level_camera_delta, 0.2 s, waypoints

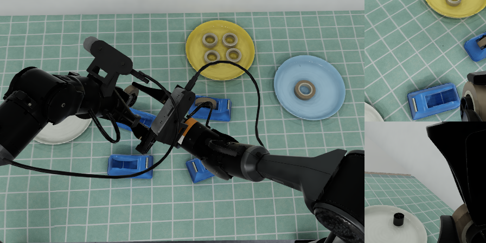R -80 653 291, -82 3 57, 54 -31 78, 51. L -95 629 287, 32 84 44, 81 -1 -58, 17. Camera 858, 3 93 36, 100 -3 0

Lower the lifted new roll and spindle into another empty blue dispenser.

R500500500500500500493 L500500500500501499498
